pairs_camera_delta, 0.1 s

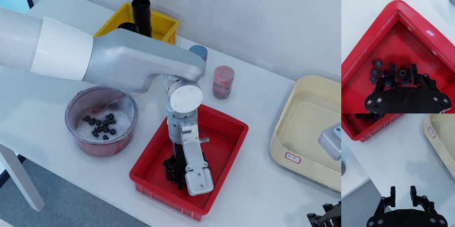R 254 168 692, -23 19 96, 87 -39 29, 27. L 35 146 904, 6 77 64, -97 20 -15, 26. Camera 853, 0 -59 -81

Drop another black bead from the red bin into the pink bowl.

R: position x=+0 y=+0 z=+0 rotation rx=+0.0 ry=+0.1 rz=+0.1 grip=-1 | L: position x=+0 y=+10 z=+10 rotation rx=+0.2 ry=+0.0 rz=+0.3 grip=+1
